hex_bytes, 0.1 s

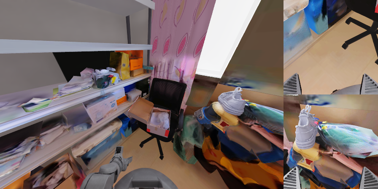R 654 270 173, 38 57 72, 88 0 -47, 119. L -144 739 285, 0 85 53, 100 0 -1, 119. Base. Camera 891, 0 50 86, 100 0 0

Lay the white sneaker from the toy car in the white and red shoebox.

8008008008008008000207FC7FD7FF80080080003084080F80A
